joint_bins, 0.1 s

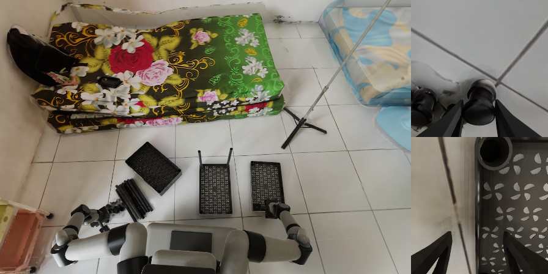R joints -21 64 -53 -74 -19 -3 -40, 313 -434 28, 0 1 -100, 100 1 0, 54. L joints 3 79 -27 -78 -72 -40 -12, 209 511 37, 1 -2 -100, -64 77 -2, 32. Camera 43 -50 1379, 49 1 -87, 6 -100 2

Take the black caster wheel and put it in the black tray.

118 141 119 108 137 136 124 154 121 146 118 108 145 132 124 1
